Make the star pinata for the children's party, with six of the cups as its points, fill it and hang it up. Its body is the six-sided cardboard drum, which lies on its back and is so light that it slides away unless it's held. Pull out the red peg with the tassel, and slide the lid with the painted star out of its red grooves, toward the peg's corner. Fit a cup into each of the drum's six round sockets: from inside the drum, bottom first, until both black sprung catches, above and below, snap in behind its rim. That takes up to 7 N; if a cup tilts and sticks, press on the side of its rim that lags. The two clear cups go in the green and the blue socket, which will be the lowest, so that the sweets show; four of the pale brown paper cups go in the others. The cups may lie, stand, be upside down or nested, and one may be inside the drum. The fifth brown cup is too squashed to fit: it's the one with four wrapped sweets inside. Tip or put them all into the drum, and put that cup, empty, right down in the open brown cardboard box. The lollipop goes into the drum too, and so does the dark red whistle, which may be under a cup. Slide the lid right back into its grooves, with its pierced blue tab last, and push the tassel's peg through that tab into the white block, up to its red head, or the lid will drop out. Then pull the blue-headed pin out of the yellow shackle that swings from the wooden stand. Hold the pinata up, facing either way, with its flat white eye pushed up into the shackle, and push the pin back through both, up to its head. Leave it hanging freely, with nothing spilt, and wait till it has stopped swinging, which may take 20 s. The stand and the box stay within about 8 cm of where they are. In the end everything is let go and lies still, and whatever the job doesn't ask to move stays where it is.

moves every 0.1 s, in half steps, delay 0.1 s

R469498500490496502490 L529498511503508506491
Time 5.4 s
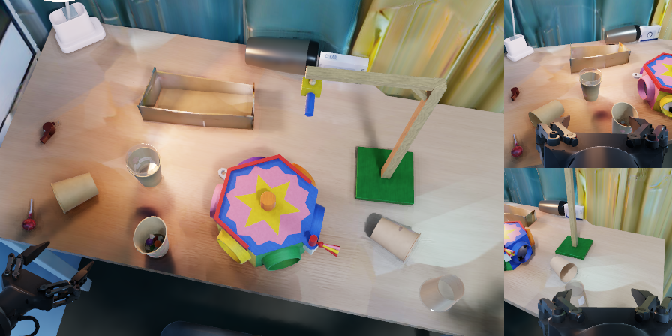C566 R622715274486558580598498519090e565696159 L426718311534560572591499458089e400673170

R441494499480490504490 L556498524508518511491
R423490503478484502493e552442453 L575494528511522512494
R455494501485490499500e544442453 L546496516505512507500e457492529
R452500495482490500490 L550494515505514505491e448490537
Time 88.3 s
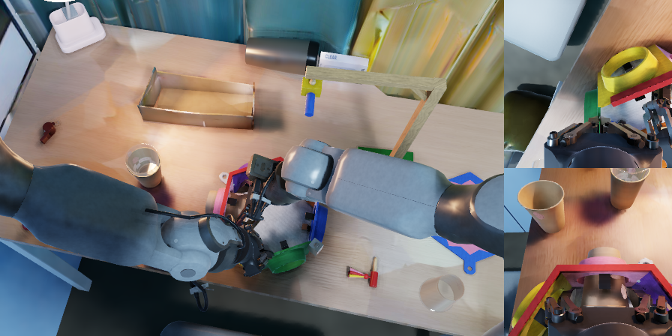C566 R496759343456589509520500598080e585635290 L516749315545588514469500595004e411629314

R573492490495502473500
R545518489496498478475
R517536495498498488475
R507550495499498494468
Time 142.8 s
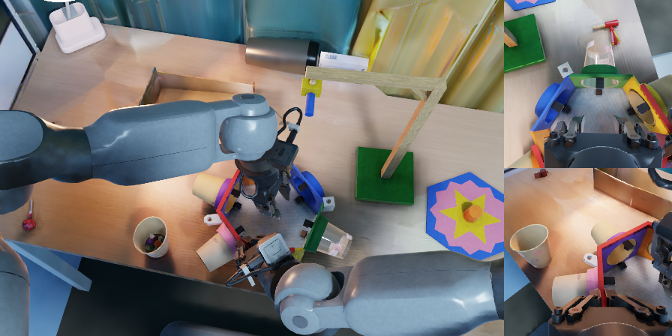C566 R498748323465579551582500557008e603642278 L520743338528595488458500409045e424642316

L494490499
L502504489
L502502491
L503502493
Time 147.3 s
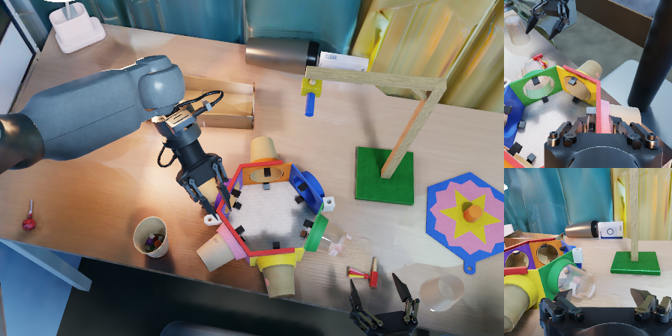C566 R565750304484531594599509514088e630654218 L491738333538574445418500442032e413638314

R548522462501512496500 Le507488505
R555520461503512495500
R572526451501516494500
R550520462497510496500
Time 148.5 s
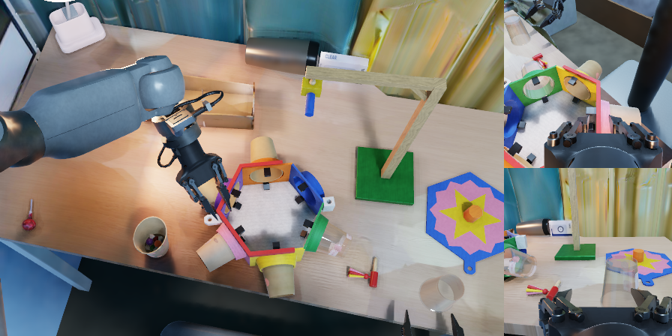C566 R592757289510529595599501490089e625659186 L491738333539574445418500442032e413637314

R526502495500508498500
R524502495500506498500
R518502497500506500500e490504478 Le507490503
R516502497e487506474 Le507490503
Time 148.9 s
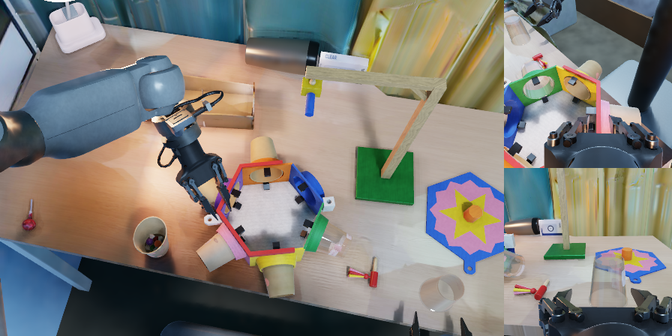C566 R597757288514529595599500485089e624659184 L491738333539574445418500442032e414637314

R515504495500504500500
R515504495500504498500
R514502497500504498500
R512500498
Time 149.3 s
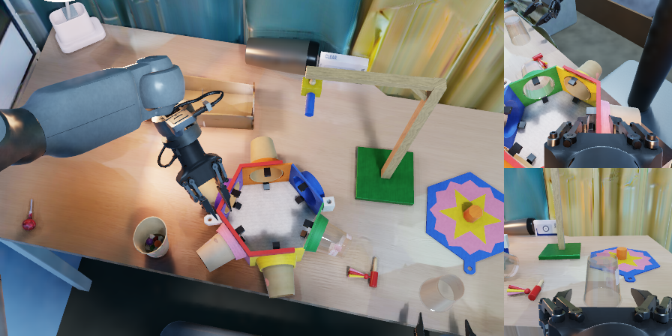C566 R599758287516529594599500483089e622660180 L491738333538574445418500442032e414635314

R508500500e490504480
R506500501e490506480
R506500497
hold
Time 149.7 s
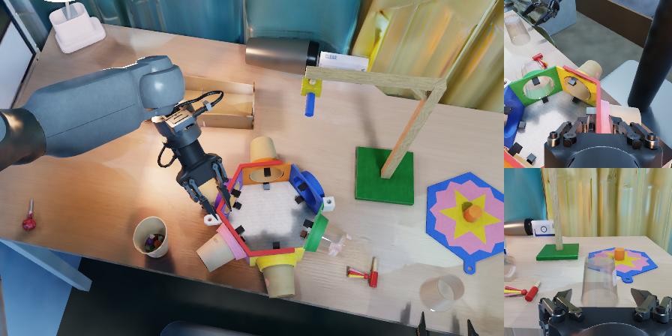C566 R600758287517529594598500482089e621660178 L491738333538574445418500442032e414635314

hold
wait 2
R505508524 L503520495
R507518546 L506538491
R511516555 L506550487
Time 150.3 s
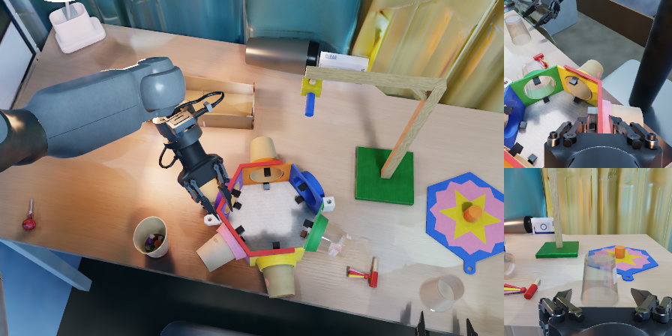C566 R600760289517530594598499482089e620662178 L492740332539574446418501442032e415636315

R510514553e474542493 L504550489
R510514549e471542489 L501530496
R515512546 L498512498
R509508527502504502460 L499502504500500500469
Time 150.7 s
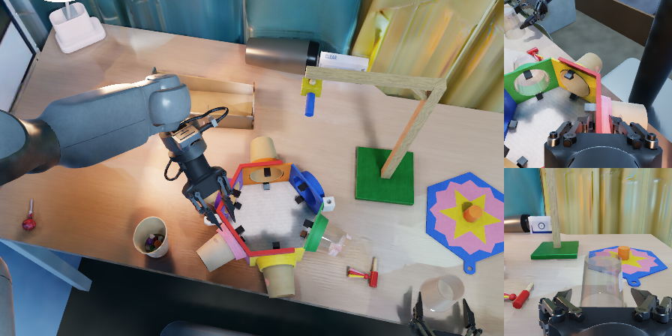C566 R602763299517530594598499483089e617669177 L493748330539574445418500443032e417640315

R505498513502502500460 L500500502500500500469
R501500504500502500460 L500502502500500500480
R503500504500500500460 L500502500500500500493
R500500502500500500460 L500500500500500500493
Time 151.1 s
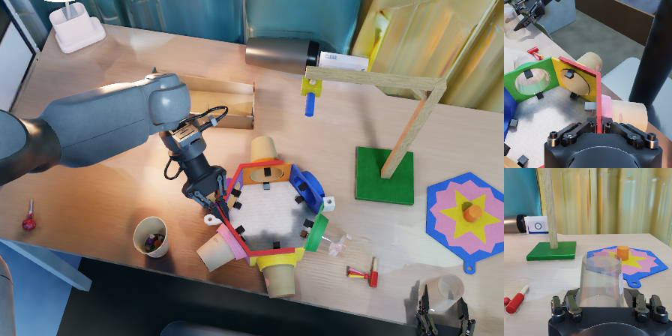C566 R602764301518529594598499481066e616671178 L493748331538574445418500443008e417641315

R500498502500500500460 L500500500500500500493
R498470502 L500496500
R495440505 L500492500
R491424508498500502490 L500488500
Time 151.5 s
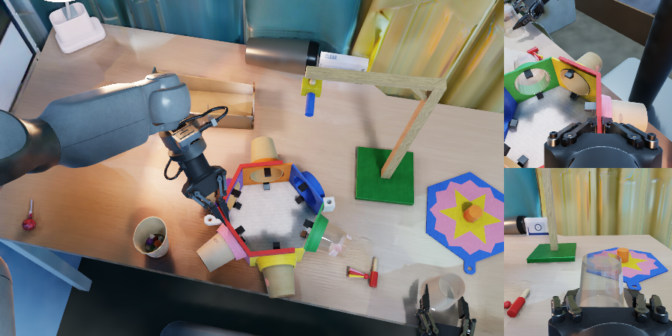C566 R602760301518529594598499481066e617669178 L493748331538574445418500443008e417640315

R495452505 L502490502
R473472518491498504490e506484497 L507494495500490500493
R454480527483500505490e502496502 L510496488500482500493
R439462541486502511490 L507496482500480500493e456500484
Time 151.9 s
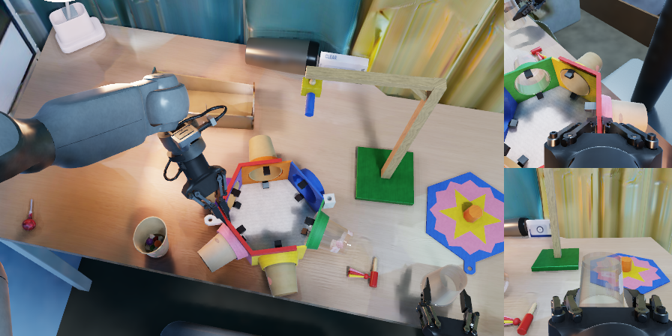C566 R599753303518536592598500481066e621662179 L494747330541575447421500439008e415639314

R461472530493500507490 L506498487500490500493e471504489
R461472532493500505490 L511496484500488498493
R453482532483500505490 L517496482500478498493
R433464544483500509490 L512496477500476498493
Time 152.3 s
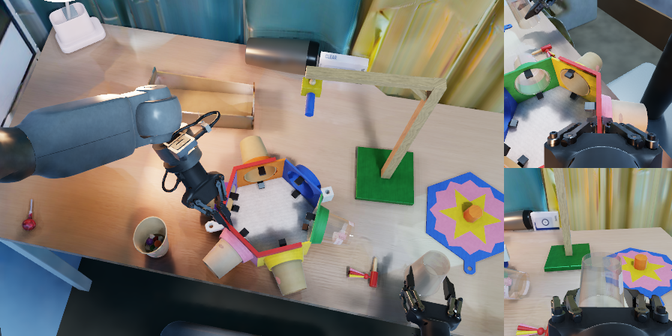C566 R590750308517547587598502480066e621663181 L495747328547575453429500429008e408639312

R457470533493500505490 L509496484500486498493
R456468533493500507490e499522525 L511496484498486500493
R448476528483500507490e495532536 L516496487500478500493
R433456542485498509490 L517496480500478498493
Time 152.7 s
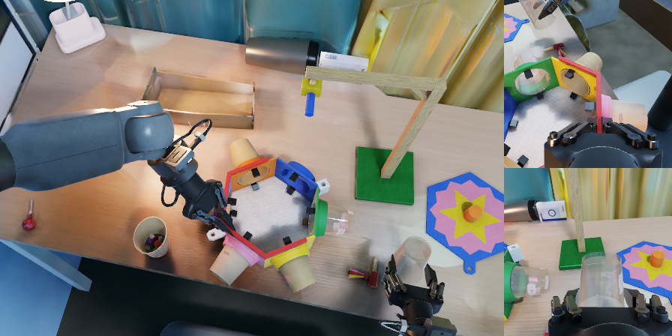C566 R581746313515557580598503479066e620669185 L497747325553575461441500420008e402638309

R455466531493498505490 L511496484500488498493
R455468531493498505490 L513496483500486498493
R471486516493498503490 L509498492500488500493
R481480518 L504498491
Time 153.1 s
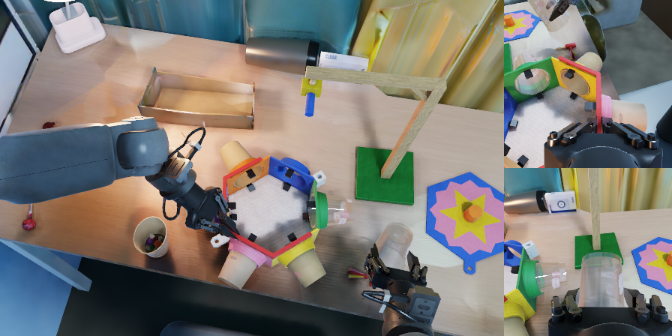C566 R572741318512565575598504480066e618676190 L499747323558575468451500413008e398638306

R496496503 L504498497
L504498499
L504498499
hold
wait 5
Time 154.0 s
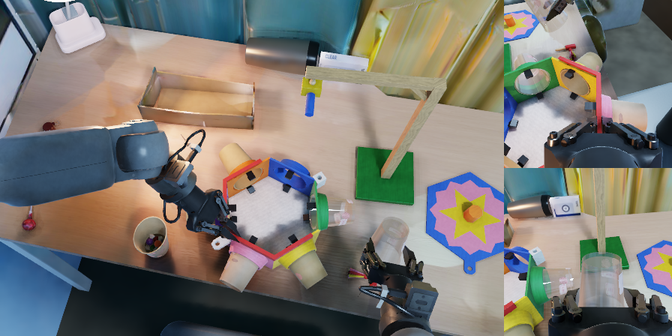C566 R570740319511565576598506481066e618676192 L499746322558575468451500413008e397638306

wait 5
Re516484519
Re530466537
R504500501e535458546
R505498503e534454550
R507498503e533452553
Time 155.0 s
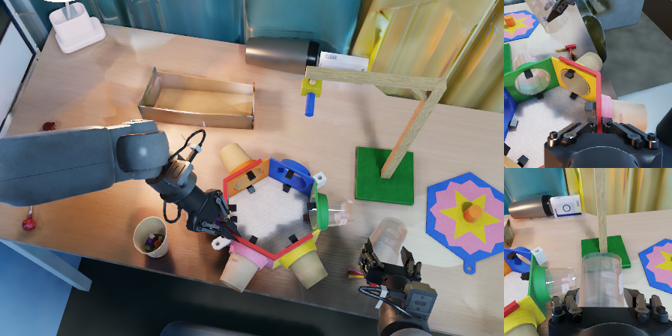C566 R569740319510565576598507480066e622670198 L499746322558575468451500413008e397638306

R507496503e529452553
R509496504e526452552
R507496505e523452555
R507494505e519452555
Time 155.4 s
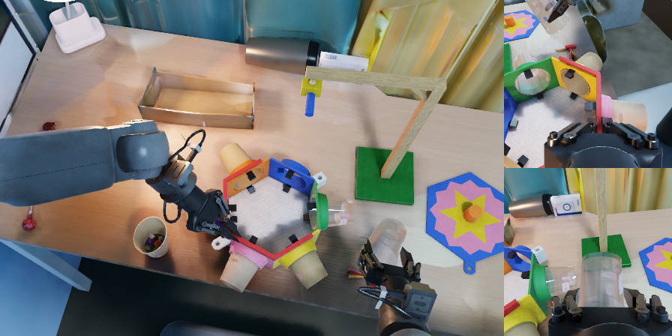C566 R569741319510565575598507480066e628661209 L499746322558575468451500413008e397638306

R507494507e515452556
R508492509e511450559
R506492509e510450559
R506492509e504456554
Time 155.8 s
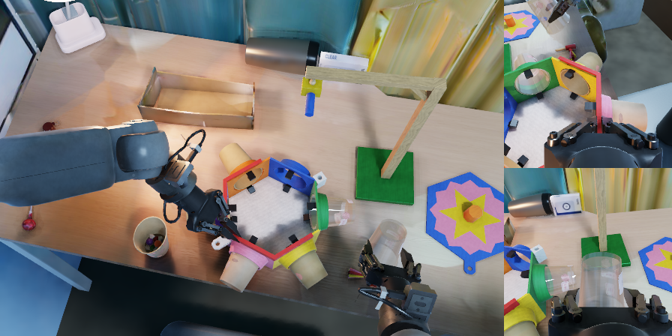C566 R570741318511565575598507480066e631652219 L499746322558575468451500413008e397638306

R502494508
R502494508
R501498504
hold
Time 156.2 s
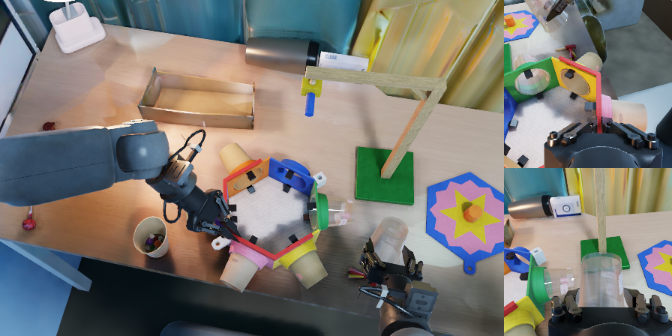C566 R570740319511565576598506481066e631647225 L499746322558575468451500413008e397638306

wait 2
R476490511488500500490 L506500497500492500493
R451480522478498500490 L511500492500486500493
R436460539484496503490 L508498486498486500493
R434462539484496503490 L511498486498484500493
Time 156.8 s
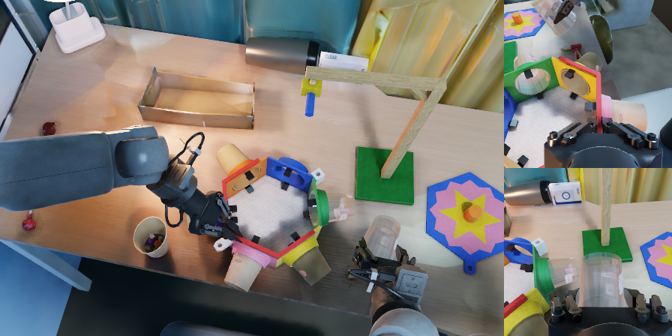C566 R565739320511573567598503480066e630648231 L501746321560575472457500410008e395638305

R432466536478496504490 L516498489500478498493
R438466539482496503490 L513500485500480498493
R439466541484496503490 L511500484500484500493
R433470533480496502490 L516498487500482500493
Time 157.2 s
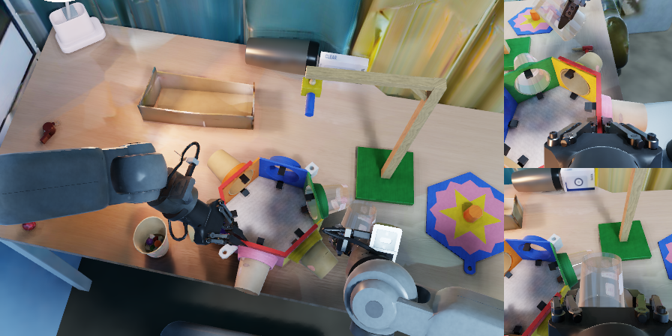C566 R554735325509583554598502481066e625648246 L503746320564575481471500404008e392639302

R437470535482496501490 L514496489500484500493
R433476533484496503490 L506500491500492500493
R428484528480498504490e446472588 L503502495
R428486526480498504490e444462586 L502504500
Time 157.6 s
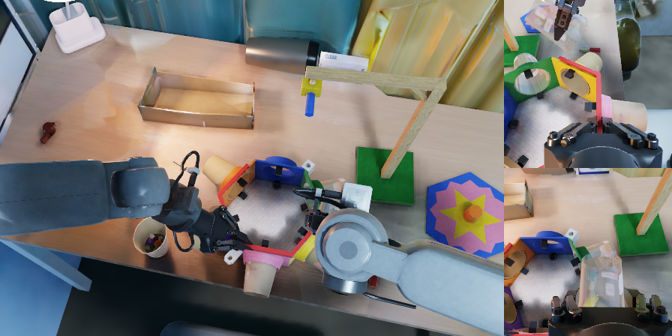C566 R542731329507591540598501482066e617648261 L506746318565575487480501402008e390640301

R433486531484498501490 L500506500
R432494526482500501490 L498506502
R431498522484500503490 L498506502
R454496517492500502490e459472543 L499504504
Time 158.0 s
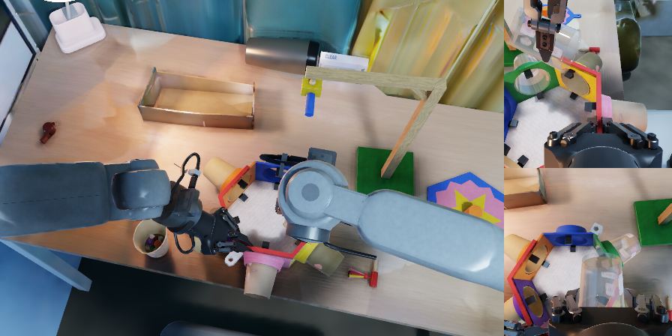C566 R529730332505596527598500481066e605643275 L506747317565575487480500402008e390640301

R464500513492500502490e466468533 L498504502
R471502516492500500490 L496502503
R469502516492498502490 L496502503
R473504509494498501490 L498502502
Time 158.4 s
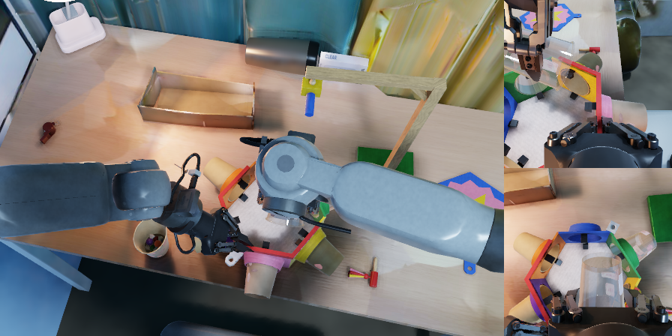C566 R521731335504598520598500481066e598640282 L506747317565575487480500402008e391641301

R479502508496500501490 L498502502
R481502506496500501490 L496502503
R485502505496500501490e484492511 L496502503
R486502503e487492509 L496502503
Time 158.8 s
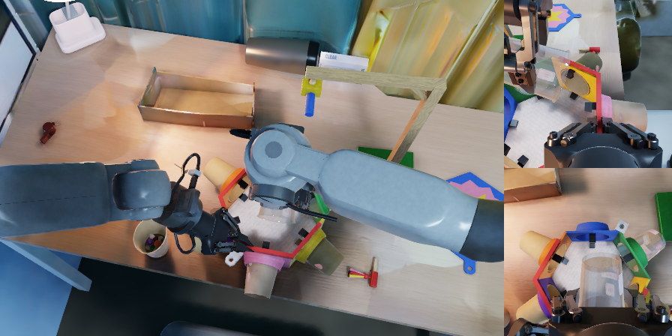C566 R518731336504598517598500481066e594640285 L506747317565574487480500402008e391641301

R489500504498500500490 L498502502
R486500503496500501490 L498502502
R489502504 L496502503
R491500504 L496502503
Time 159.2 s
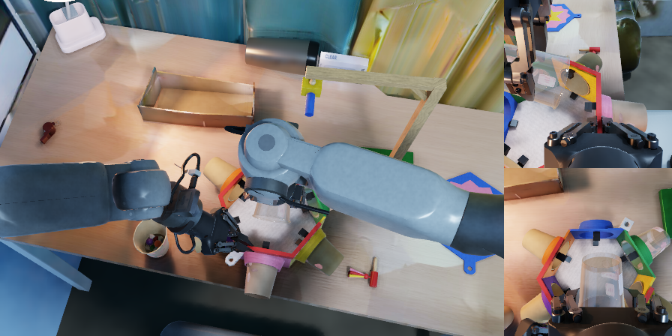C566 R516732337504599515598499480066e591640286 L506747318565574487480500402008e391641301

R494500501
hold
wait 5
R500530500
R500560500498502500490
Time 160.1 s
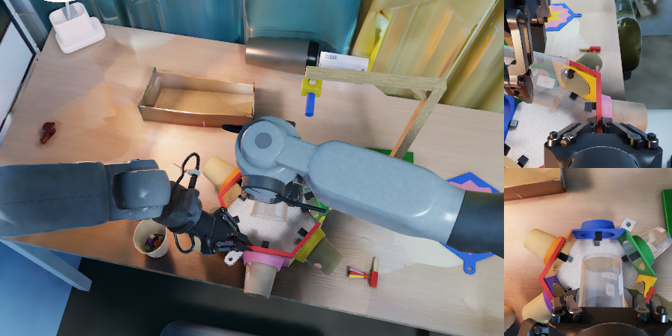C566 R515732338503599515598500481065e590640287 L506748318565575487480501402008e391641301

R503562495
R502562498
R500568500
R503564495
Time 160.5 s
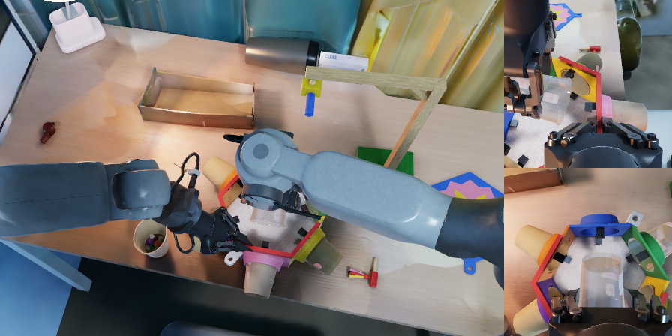C566 R514744338503599514598500480065e589646287 L506748318565575487480501402008e391641301

R503556495e494540491
R500550500e494538491
R497548494
R497538496
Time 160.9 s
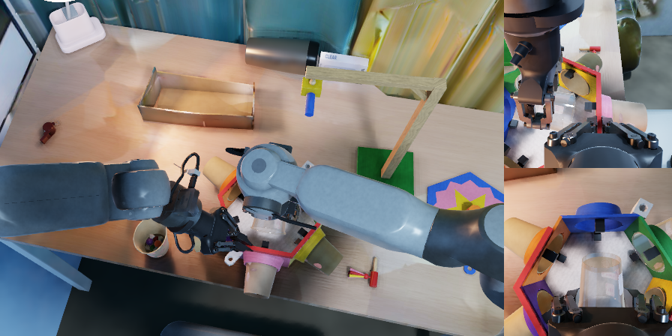C566 R515755338503599514598500480065e587652286 L506748318565575487480501402008e391641301

R502530498
R502524500
R502518500
R500510500500498500514
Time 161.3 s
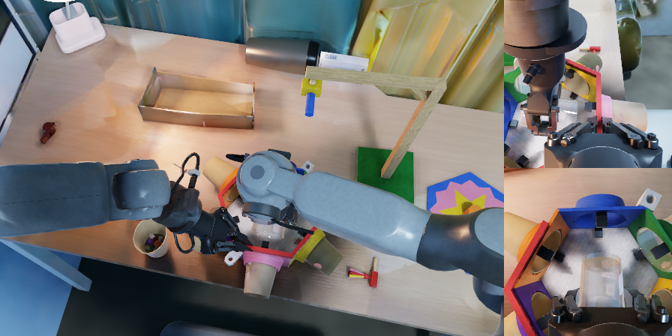C566 R515760337503599514598500479065e586655285 L506748318565575487480501402008e391641301

R500504500500498500514
R500502502502500500512
hold
hold
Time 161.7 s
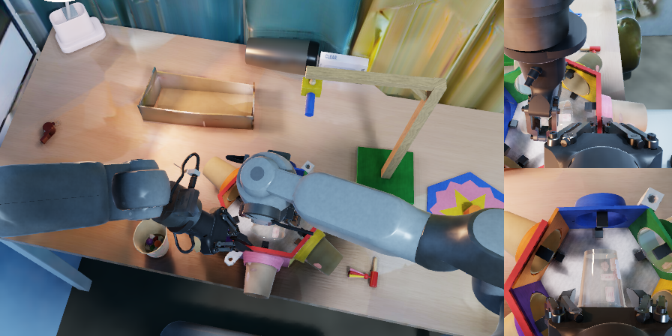C566 R515761338503599514598500480078e586656285 L506748318565575487480501402008e391641301

hold
hold
R502506502506500499500
R503508504510500498500
R502512500510500498500
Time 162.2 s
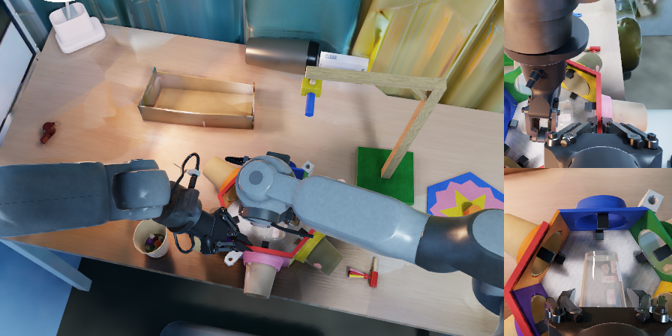C566 R515762338504598517598500480079e586656285 L506748318565575487480501402008e391641301

R502512502510500498500
R502512502510500498500
R502510502510500498500
R504506499506500499500
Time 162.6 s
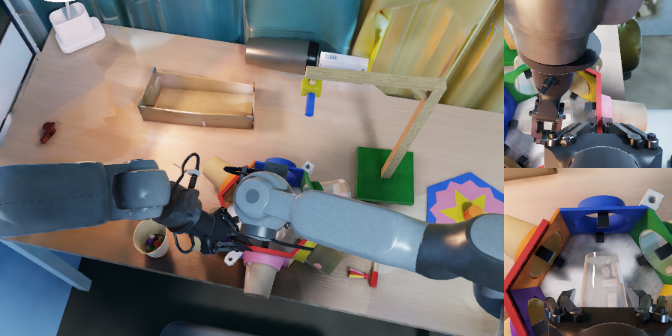C566 R515764339505597525598500480079e586657284 L506748318565575487480501402008e391641301

R504504497
hold
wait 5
R499500496500500500493
R497500493500502500493
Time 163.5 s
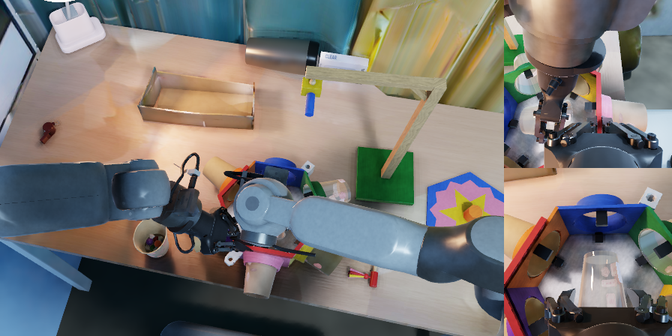C566 R515764339505596527598500480078e587658284 L506748318565575487480501402008e391641301

R499500494500502500460
R499500496500500498460
R500500498500500500460
R498500498500500500460
